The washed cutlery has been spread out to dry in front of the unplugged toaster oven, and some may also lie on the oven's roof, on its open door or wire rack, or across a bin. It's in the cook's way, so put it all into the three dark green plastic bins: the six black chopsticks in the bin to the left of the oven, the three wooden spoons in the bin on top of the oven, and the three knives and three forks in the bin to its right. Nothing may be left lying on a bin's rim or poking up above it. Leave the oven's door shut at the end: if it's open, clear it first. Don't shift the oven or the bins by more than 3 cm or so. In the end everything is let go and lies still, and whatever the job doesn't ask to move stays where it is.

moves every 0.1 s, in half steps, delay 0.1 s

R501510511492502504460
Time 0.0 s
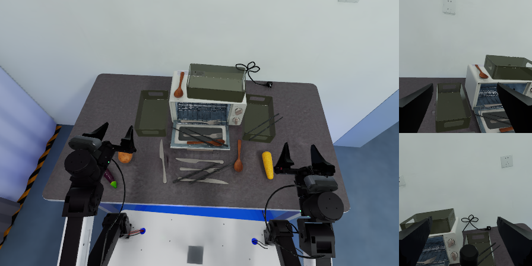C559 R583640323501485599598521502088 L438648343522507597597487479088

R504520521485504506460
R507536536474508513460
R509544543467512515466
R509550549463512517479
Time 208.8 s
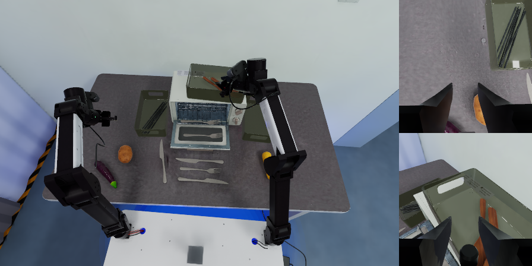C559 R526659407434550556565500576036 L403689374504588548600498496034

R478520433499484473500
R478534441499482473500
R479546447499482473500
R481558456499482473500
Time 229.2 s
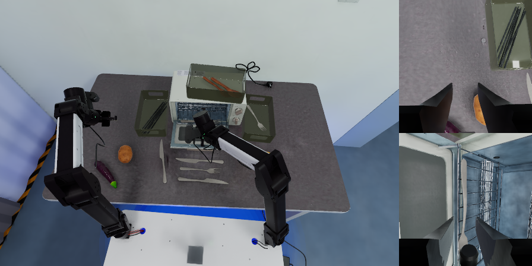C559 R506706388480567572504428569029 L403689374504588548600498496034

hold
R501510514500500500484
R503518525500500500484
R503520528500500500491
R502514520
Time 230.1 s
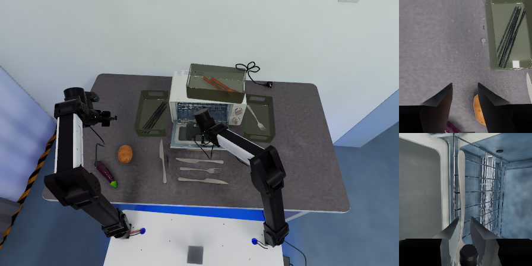C559 R507711394482567572504427569014 L403689374504588548600498496034

R498510512
R498508512
R498506509
R496504505
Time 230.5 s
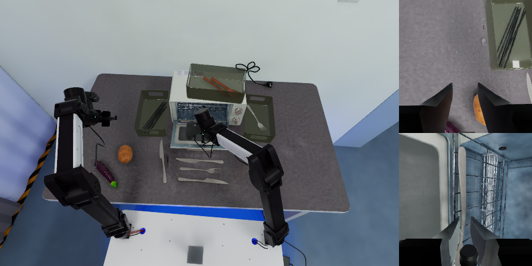C559 R507713396481567572504427569014 L403689374504588548600498496034

hold
hold
hold
R499502502
R500504503
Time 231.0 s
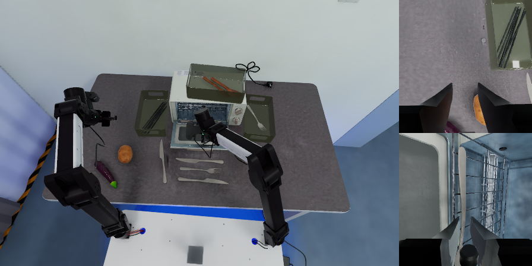C559 R507713397481567572504427569014 L403689374504588548600498496034

R499504502
hold
hold
hold
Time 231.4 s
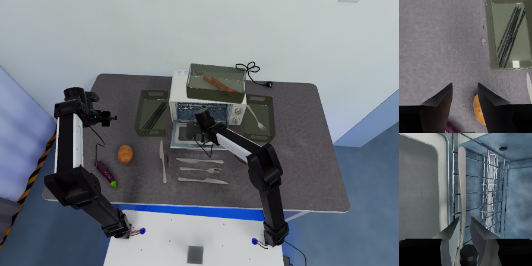C559 R507714397481567572504427569014 L403689374504588548600498496034

R500502500500500500486
R498502499500500500486
R500500500500500500494
R500500500500500500495
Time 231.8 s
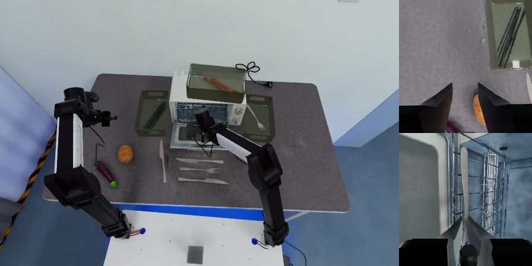C559 R507714397481567572504427569006 L403689374504588548600498496034

R500500500500500500495
R499494492
R498486483
R498474467
R499460460
R500454456
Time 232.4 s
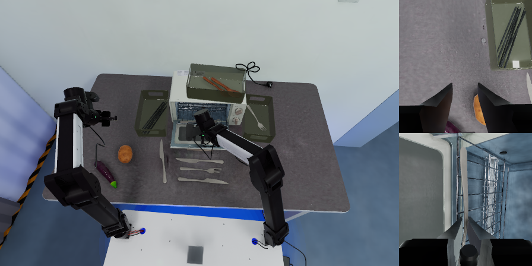C559 R506710392479567571503428569006 L403689374504588548600498496034

R503454456
R504474470
R503490487
R507500498
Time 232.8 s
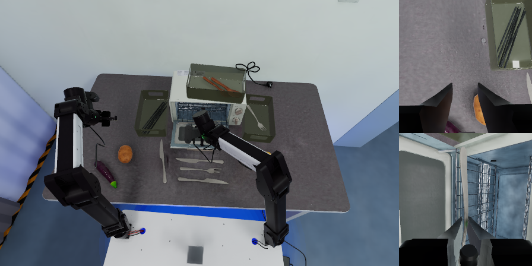C559 R505704387479567572503427569006 L403689374504588548600498496034

R507500498
R506498499
R506498499
R506498499
R506498499
R506498499
R506498499
R504498498
R506496499
R503496500
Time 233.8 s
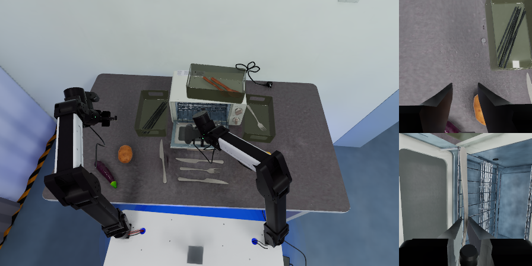C559 R505705387480567571503428569006 L403689374504588548600498496034

R503496500
R517494495497506503495
R532492490495510506495
R554494485491516508495
R566496482490520510495
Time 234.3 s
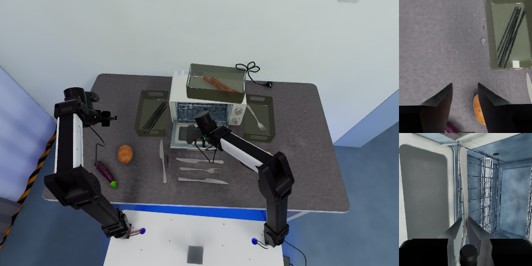C559 R509704385481568571507429570006 L403689374504588548600498496034

R573498480488520511495
R573498480490520512495
R570498480489520514495
R569500479487520513495
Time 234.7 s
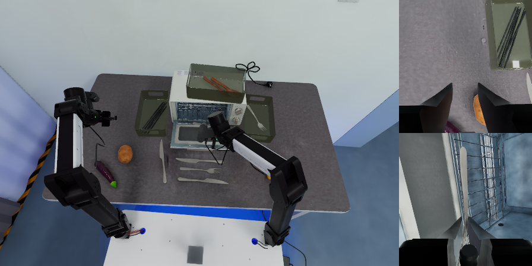C559 R525704382487572568523435573006 L403689374504588548600498496034

R572500479487520513495
R570500477488518511495
R570500480488518511495
R570500480488518511495
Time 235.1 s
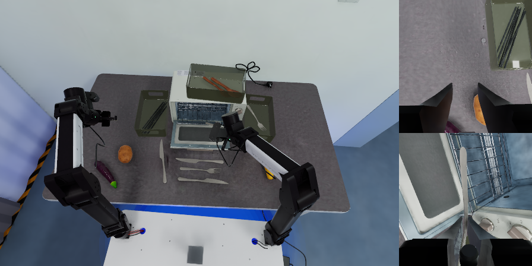C559 R538704379490576565534442574006 L403689374504588548600498496034

R570502480487520513495
R570502480487520513495
R570502480487518513495
R570502480488518511495
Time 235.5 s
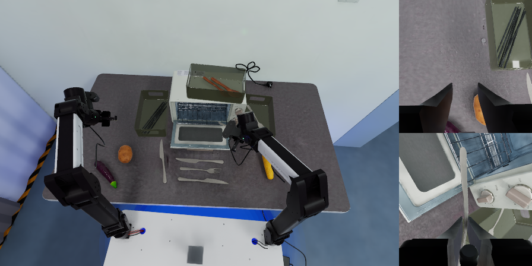C559 R552705377493580560548450572006 L403689374504588548600498496034

R569502482488518511495
R569502482487520513495
R568502486486520511495
R570502490486522511495
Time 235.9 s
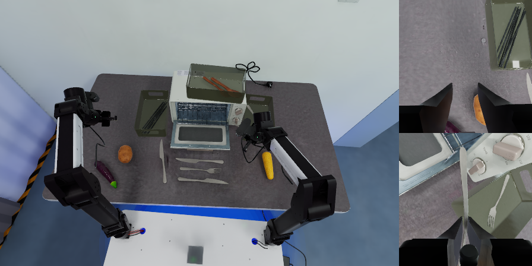C559 R569706374496584554562460568006 L403689374504588548600498496034

R567502506484524513495
R565504515483526515495
R550506533481526513495
R537506546480526512495
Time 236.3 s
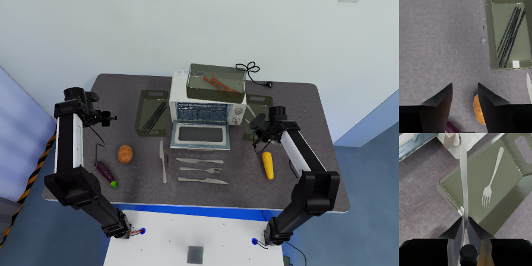C559 R581706377498588547573470561006 L403689374504588548600498496034

R516510557481524513495
R504512558480522512495
R490516559483520512495
R484520557483518512495
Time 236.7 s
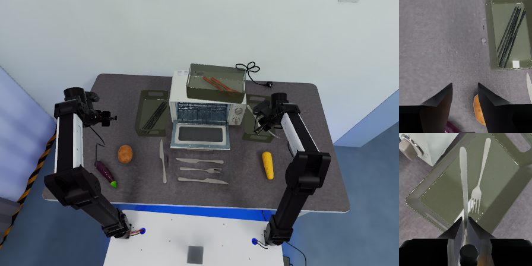C559 R585708389498593538583481551006 L403689374504588548600498496034

R481528554484516513495
R484534551484514513495
R492546545487512513495
R496554540489508514495
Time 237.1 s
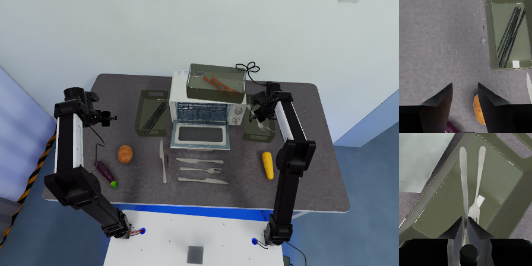C559 R583714402495595531589490544006 L403689374504588548600498496034

R502554533493506515495
R504548524494504513495
R505538519497504510495
R501522511498502506495
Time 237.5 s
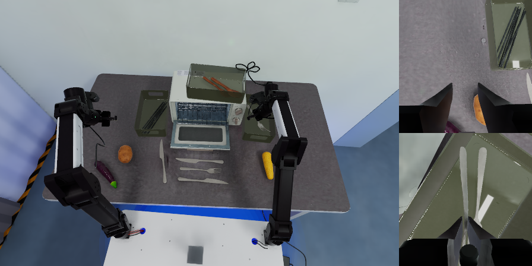C559 R584725409489595528592499540006 L403689374504588548600498496034

R498518506
R496518507498500506495
R498520509498500506495
R499520504
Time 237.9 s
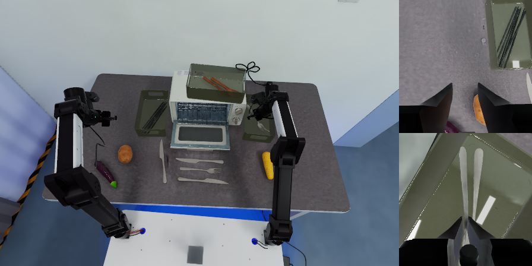C559 R584728411487595528592500540006 L403689374504588548600498496034

R500516503
R499516504499500504495
R499516504
R498516506498500506495
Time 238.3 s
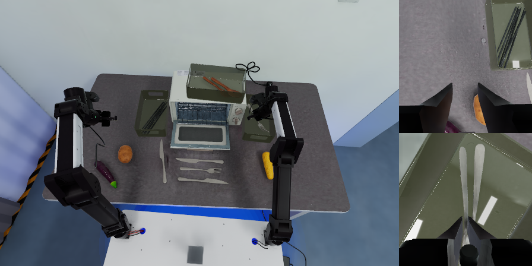C559 R584731412486595528592502540006 L403689374504588548600498496034

R497510503
R497508495
R497504495
R497504495
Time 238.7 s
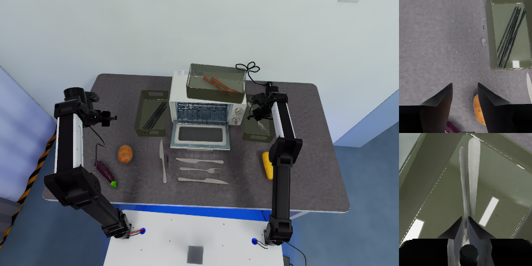C559 R584732413485595528592503539006 L403689374504588548600498496034

R497504495
R497504495
R498502496
R498502496
